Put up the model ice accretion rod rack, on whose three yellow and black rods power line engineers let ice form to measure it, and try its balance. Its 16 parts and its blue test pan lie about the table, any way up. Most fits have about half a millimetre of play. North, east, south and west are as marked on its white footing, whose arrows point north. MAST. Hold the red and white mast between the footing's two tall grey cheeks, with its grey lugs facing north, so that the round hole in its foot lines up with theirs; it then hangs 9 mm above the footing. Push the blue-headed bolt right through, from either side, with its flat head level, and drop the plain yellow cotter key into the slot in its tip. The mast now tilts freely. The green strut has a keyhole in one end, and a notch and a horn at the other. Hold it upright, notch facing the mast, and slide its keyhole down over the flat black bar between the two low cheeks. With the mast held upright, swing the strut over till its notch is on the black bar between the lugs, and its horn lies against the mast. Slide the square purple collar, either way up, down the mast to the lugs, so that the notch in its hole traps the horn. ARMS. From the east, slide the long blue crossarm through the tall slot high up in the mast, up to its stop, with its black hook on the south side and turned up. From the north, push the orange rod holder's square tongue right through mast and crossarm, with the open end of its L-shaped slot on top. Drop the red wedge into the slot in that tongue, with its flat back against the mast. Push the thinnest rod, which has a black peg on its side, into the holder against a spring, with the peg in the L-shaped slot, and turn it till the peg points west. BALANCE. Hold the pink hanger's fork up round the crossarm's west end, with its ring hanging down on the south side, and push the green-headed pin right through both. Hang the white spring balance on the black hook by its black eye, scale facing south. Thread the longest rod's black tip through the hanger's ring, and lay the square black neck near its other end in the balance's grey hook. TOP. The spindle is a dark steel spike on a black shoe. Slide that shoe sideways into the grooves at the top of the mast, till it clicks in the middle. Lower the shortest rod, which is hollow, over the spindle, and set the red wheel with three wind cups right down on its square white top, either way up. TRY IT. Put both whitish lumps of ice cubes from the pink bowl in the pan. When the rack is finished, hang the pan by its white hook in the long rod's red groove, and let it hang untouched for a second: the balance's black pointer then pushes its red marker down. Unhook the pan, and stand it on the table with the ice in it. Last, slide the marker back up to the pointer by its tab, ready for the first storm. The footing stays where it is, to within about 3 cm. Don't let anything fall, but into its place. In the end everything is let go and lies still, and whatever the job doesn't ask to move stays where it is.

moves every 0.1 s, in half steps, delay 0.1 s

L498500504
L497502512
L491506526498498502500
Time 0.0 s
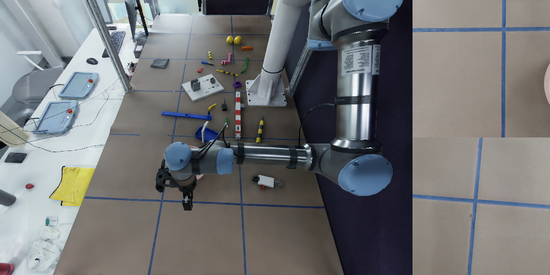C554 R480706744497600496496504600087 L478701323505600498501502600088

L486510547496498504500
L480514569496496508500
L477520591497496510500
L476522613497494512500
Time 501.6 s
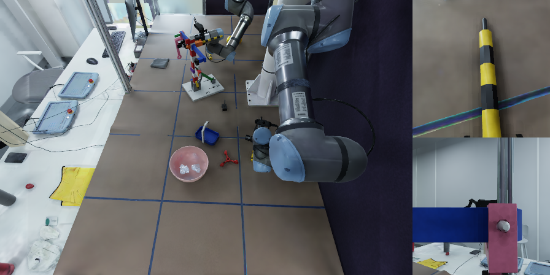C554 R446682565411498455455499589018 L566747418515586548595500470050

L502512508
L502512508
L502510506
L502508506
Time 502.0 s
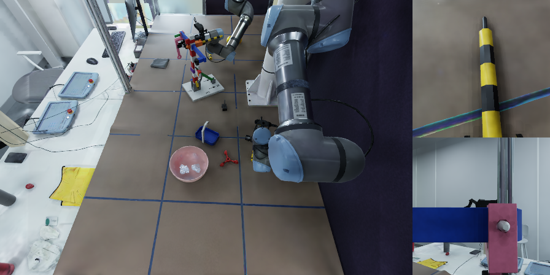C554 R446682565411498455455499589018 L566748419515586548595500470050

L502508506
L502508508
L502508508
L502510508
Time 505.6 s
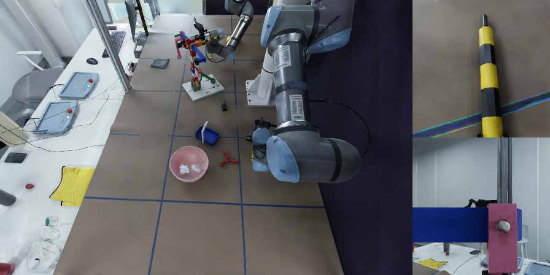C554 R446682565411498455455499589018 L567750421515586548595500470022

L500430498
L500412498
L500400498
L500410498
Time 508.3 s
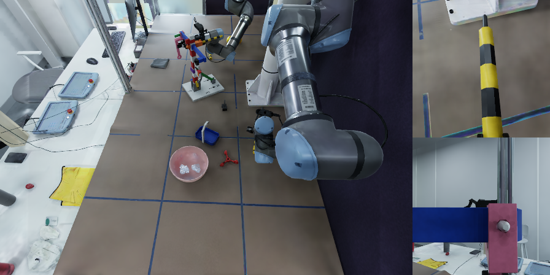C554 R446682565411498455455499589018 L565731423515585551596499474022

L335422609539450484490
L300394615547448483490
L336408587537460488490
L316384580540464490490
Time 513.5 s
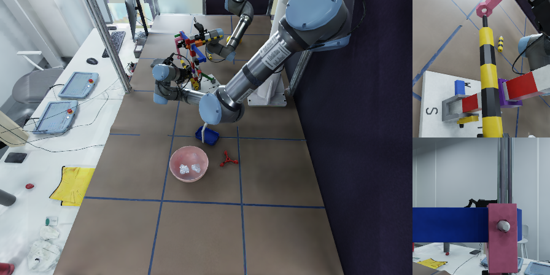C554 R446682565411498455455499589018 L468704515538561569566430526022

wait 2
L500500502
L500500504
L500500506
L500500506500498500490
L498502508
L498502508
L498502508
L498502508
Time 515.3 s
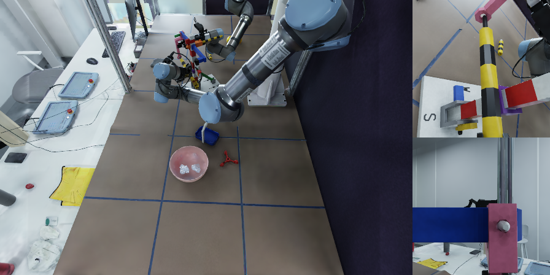C554 R446682565411498455455499589018 L468703518537561570566430526022

L496502506
L496502506
L496502506
L496502508
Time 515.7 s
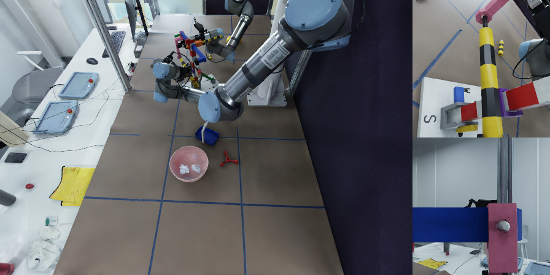C554 R446682565411498455455499589018 L467703519537561570566430526022

L498502508
L498502508
L498502508
L496502508
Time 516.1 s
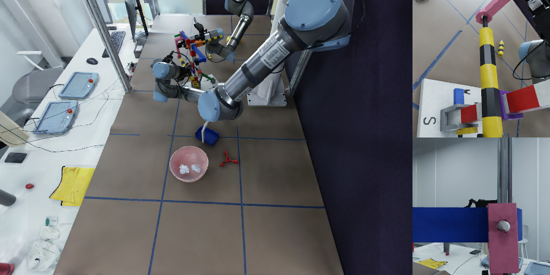C554 R446682565411498455455499589018 L467703520537561570566430526022

L496502508
L496502508
L496502508
L496502506
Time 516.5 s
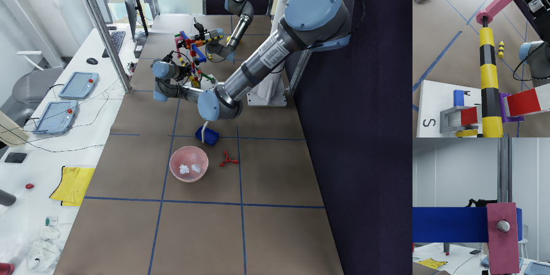C554 R446682565411498455455499589018 L466703521537561570566430527022

L496502506
L496502506
L496502508
L498502508
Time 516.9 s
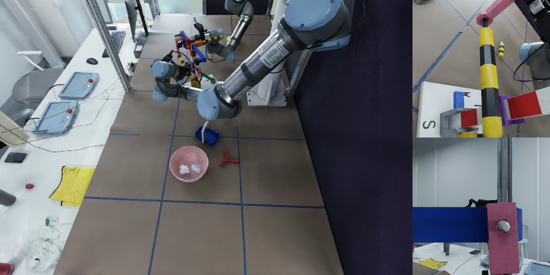C554 R446682565411498455455499589018 L466703521537561570566430527022

L498502508
L498502508
L496502506
L496502506
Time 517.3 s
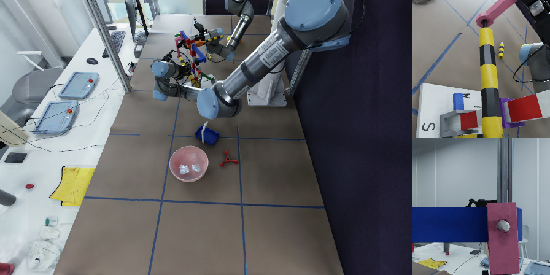C554 R446682565411498455455499589018 L466703522537561570566430526022

L496502508
L496502508
L498502508
L498502506
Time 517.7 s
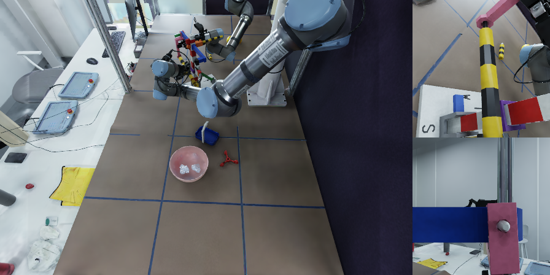C554 R446682565411498455455499589018 L465703523537561570566430527022

L498502504
hold
hold
hold
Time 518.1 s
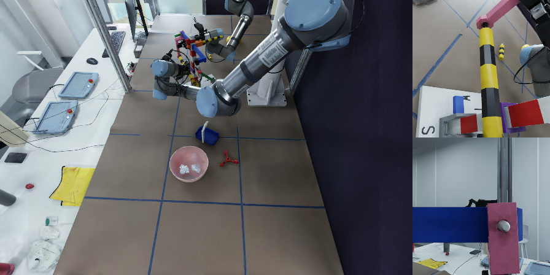C554 R446682565411498455455499589018 L465703524537561570566430527022

hold
hold
R500500500500500500514
R500500500500500500514
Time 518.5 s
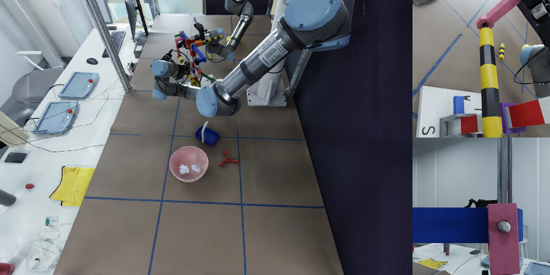C554 R446682565411498455455499589018 L465704524537561570566430527022

R500500500500500500514
R500500500500500500514
hold
hold
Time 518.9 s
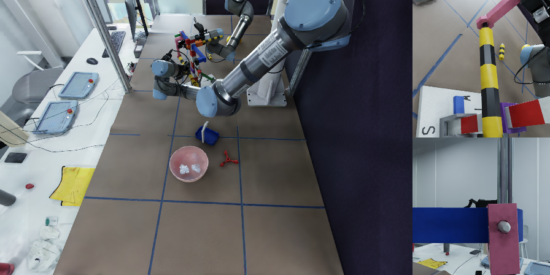C554 R446682565411498455455499589032 L465704524537561570566430527022

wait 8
R508500504 L502496498498498498490
R516500507 L502492500496498498490
R525500513 L502488500492498496490
R531502514 L502484500492498496490
R533500514 L502482500490498497490
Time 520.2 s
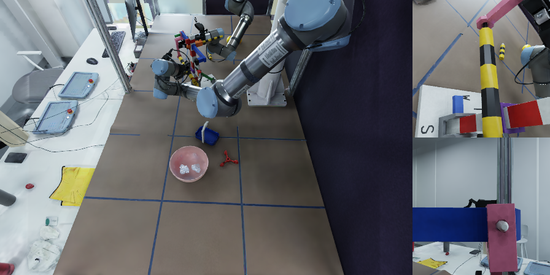C554 R447682566411499455455499589032 L466703524537562569565430528022

R531500514 L500482498492498496490
R529500513 L500482498492498496490
R527500511 L500486498494498498490
R525500511 L500488498
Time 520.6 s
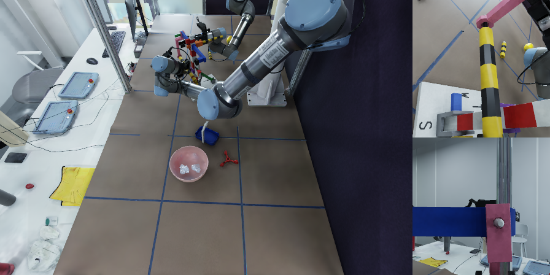C554 R451682568411499455455499589032 L466701524537564567564430531022

R522500509 L498490498496500498490
R520500509 L498492498
R518500507 L498492498
R516500507 L498492498498500500490
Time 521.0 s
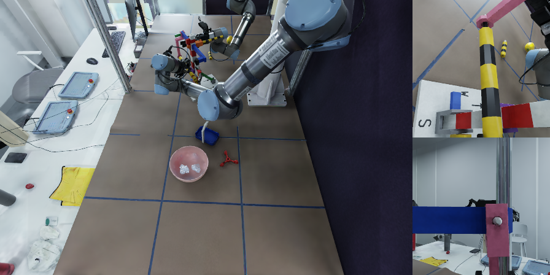C554 R453682569411499455455499589032 L466700524538565566563430533022

R514500505 L498492500498498500490
R514500505 L498492498
R512500505 L498494498
R512500503 L496496498
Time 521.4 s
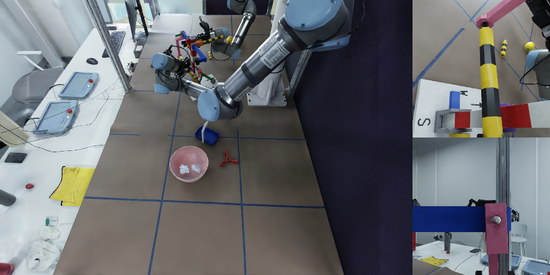C554 R455682570411499455455499589032 L467699524538565566563430533022

R510500503 L496496498498500500490
R510500503 L496496498
R508500504 L496498498
R508500504
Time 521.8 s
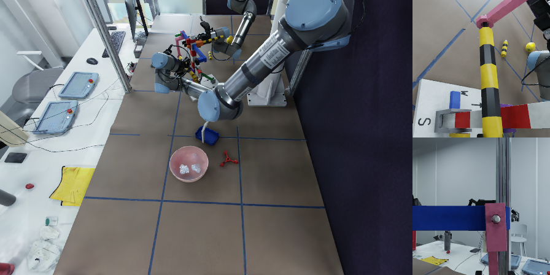C554 R456682570411499455455499589032 L466699524538566565563430534022

R508500504
R510500501
R510498501
R510498501
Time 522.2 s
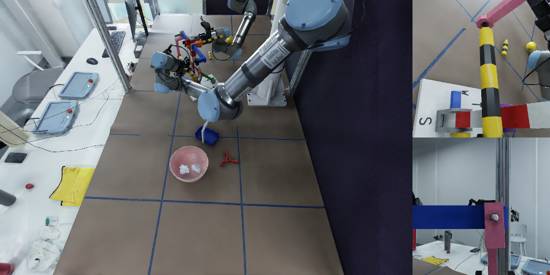C554 R457682571411499455455499589032 L466699524538566565563430534022

R510498503
R508500504
R508500504
R506500502
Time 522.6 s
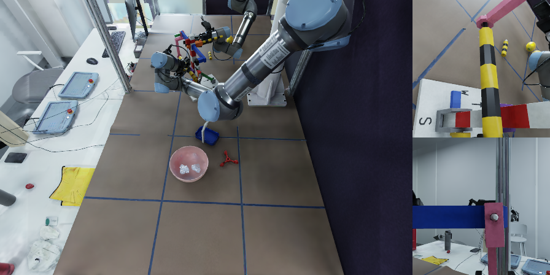C554 R458682571411499455455499589032 L466699524538566565563430534022

R504500500
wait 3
L504498504500498498490
L506500504502496496490
L510500507502492496490
L513500509502490496490
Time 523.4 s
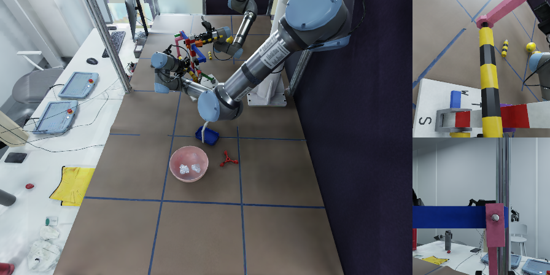C554 R458682571411498455455499589032 L466699524538566565562430535022

L515502509502490496490
L514502505502492496490
L512506503504494498490
L510508503504496500490
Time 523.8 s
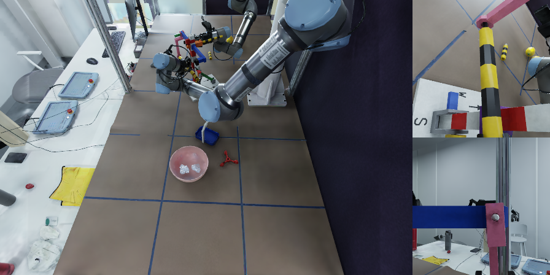C554 R458682571411498455455499589032 L467699525536564567560428536022

L508510502506496502490
L506512502504498502490
L504512500504498502490
L502512500504500502490
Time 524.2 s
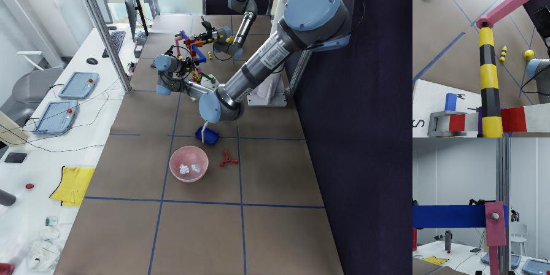C554 R458682571411498455455499589032 L468699526535563569559428536022

L502512498504500502490
L502512498
L502512500506500502490
L502510500
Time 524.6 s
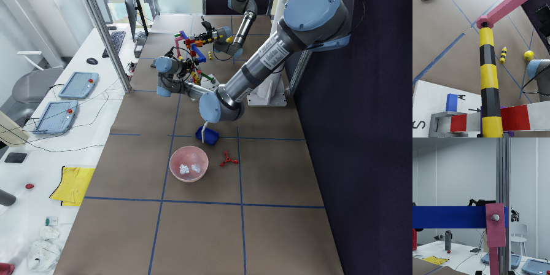C554 R458682571411498455455499589032 L468701526534562570560428535022

L502510502506500502490
L502508502
L500508502
L500508502504500502490
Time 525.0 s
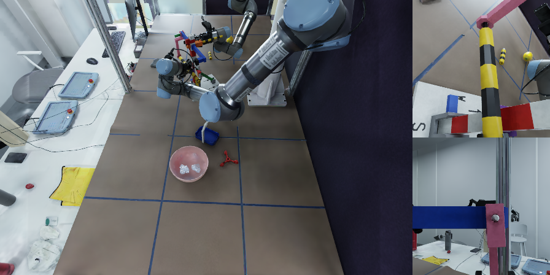C554 R458682571411498455455499589032 L468702526534561572560427533022

L500508502
L502508502504500504490
L502506502
L502504500
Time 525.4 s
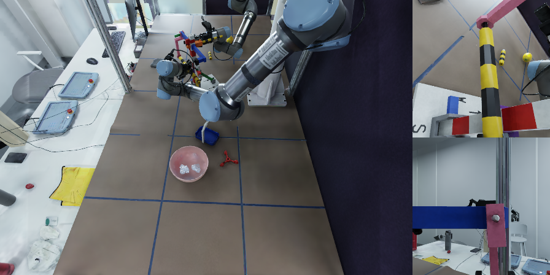C554 R458682571411498455455499589032 L468703526533560573561428532022

L502504500
L502504498
hold
hold
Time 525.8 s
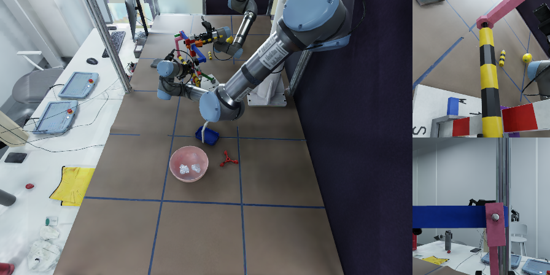C554 R458682571411498455455499589032 L468703526532560573562428532022

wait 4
R500504504504498500500
R501514510518494499500
R503532524538488498500
R508552540560482497500
R515576563582474494500
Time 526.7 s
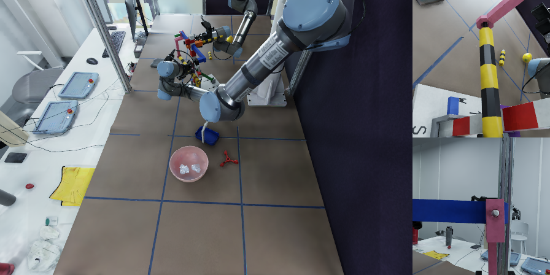C554 R458684572412502453453493588032 L468703526532560573562428532022

R527600591598466489500
R542618620611460484500
R564630651617454476500
R585634676617450470500
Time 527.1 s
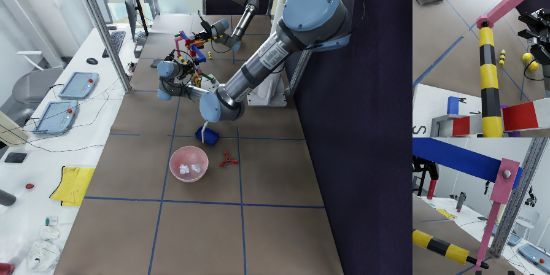C554 R461695582419525447442464573032 L469703526533560573562428532022

R606630695610450462500
R625616702600450457500
R635598697586454455500
R634574679572458456500
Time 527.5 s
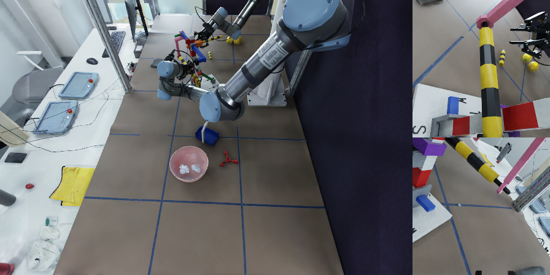C554 R472711604435559452424447537032 L469703526533560573562428532022

R622552650554466461500
R596534611538474470500
R564518571523484479500
R538508540513490487500
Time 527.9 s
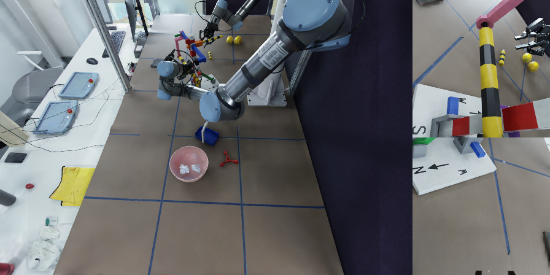C554 R486719622453580462412454512032 L469703526533560573562428532022

R521504521506496494500
R511500509
R506500504
hold
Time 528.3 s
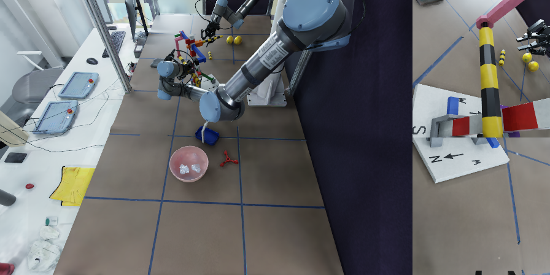C554 R490720626457583464410457508032 L469703526533560573562428532022

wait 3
R502510508506496496500
R512538531517490483500
R527568565528482464500
R543588594535478446500
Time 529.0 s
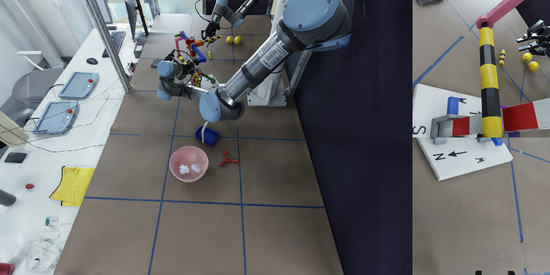C554 R491721628460585465409459505032 L468703526533560573562428532022

R558590611534476432500
R564574609528478428500
R557550587519484439500
R539528558510490457500
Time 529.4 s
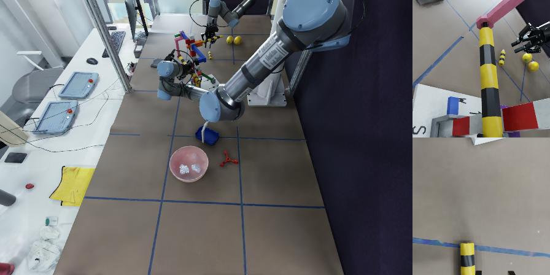C554 R497732639485596476402483491032 L468703526533560573562428532022

R524512533505496474500
R511506517501498486500
R505502510502500494500
R500502506
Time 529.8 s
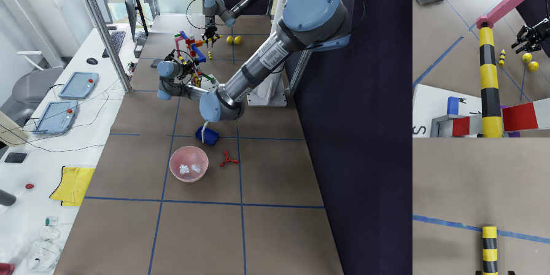C554 R501734645500598479401497488032 L468703526533560573562428532022

hold
hold
hold
hold
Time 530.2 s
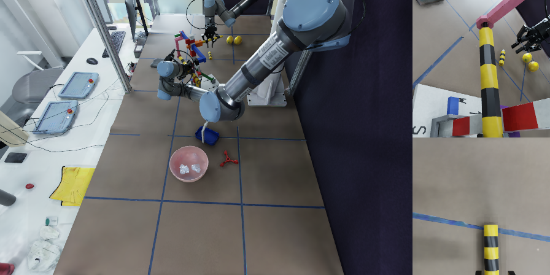C554 R501734645501598479401498488032 L468703526533560573562428532022

hold
hold
L500500500500500500521
L500500500500500500521
L500500500500500500521
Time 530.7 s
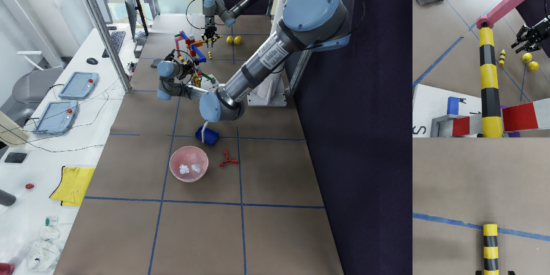C554 R501734645501598479401498488032 L468703526533560573562428532022

L500500500500500500521
L500500500500500500515
hold
hold
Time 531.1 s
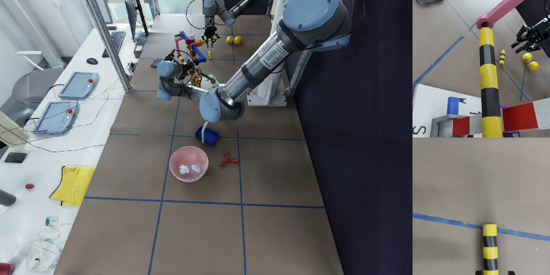C554 R501734645500598479401498488032 L468703526533560573562428532043

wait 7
L495488488
L489478475
L482448457
L477424441
L479416449
L484416459
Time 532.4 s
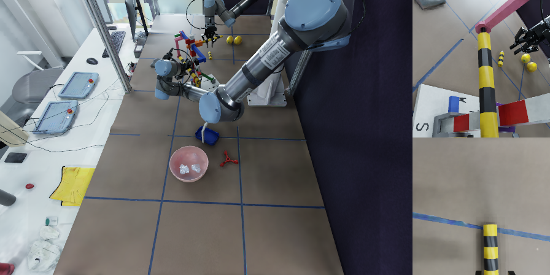C554 R501734645501598479401498488032 L466698522532560573562428531043

L491438474
L495460484
L500478492
L500490496
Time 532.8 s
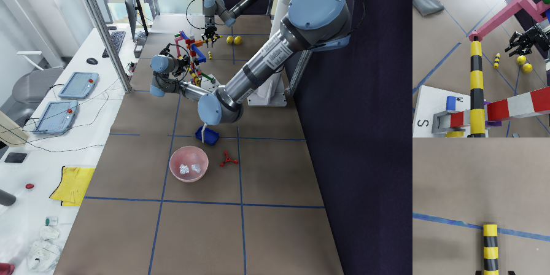C554 R501734645501598479401498488032 L465690518532560573562428531043

L502496498
hold
hold
hold
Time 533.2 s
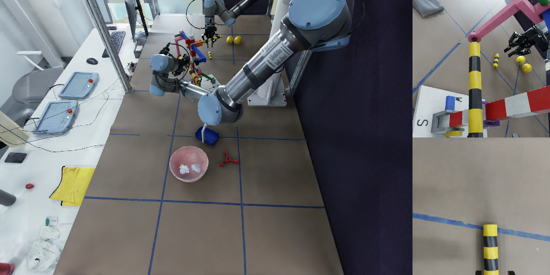C554 R501734645501598479401498488032 L465689518532560573562428531043

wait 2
L496498496500496498500
L483492485500486498500
L464482466500468498500
L441466443502448496500
L423446416504426494500
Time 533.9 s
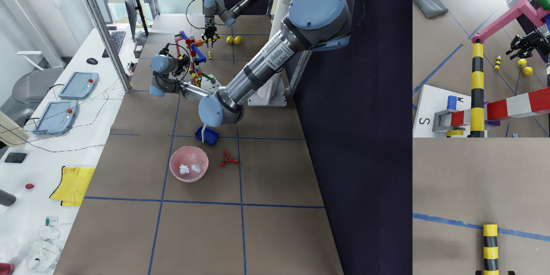C554 R501734645501598479401498488032 L463688516529560575559427535043

L410420389510408491500
L405390361517394489500
L407360337525384487500
L416330314535380484500
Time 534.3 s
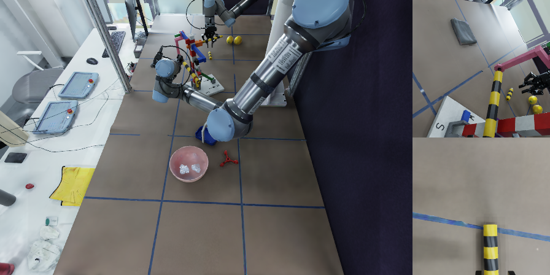C554 R501734645501598479401498488032 L453680504503557582541425551043

L440358353531406488500
L456340342538408490500
L473326335544410490500
L487306322550410491500
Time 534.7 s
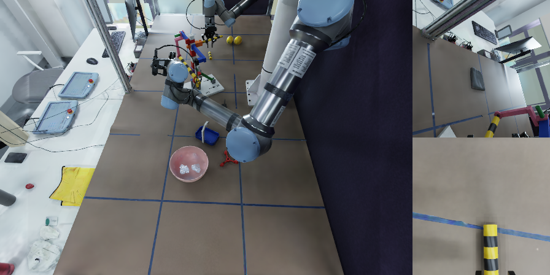C554 R501734645501598479401498488032 L445662484469547583514416553043

L495342358542430494500
L507338361544434496500
L517348373542442498500
L522358383540448500500
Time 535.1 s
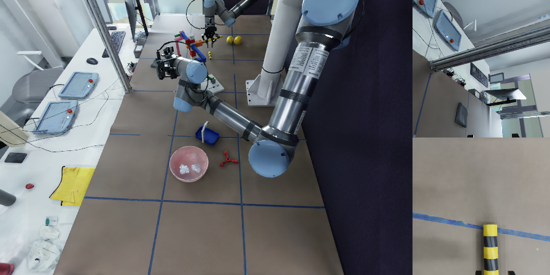C554 R501734645501598479401498488032 L444642466444533576496407538043

L521384407532460500500
L515420435522472501500
L510452461514484501500
L505474480508492500500
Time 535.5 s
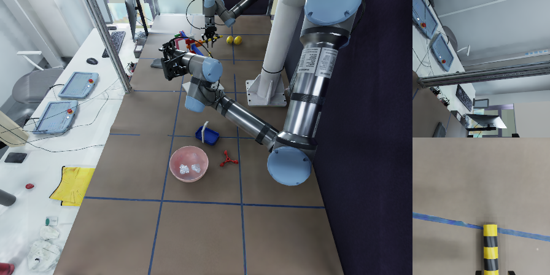C554 R501734645501598479401498488032 L446627454431524568490403523043

L502488492
L500494496
hold
hold
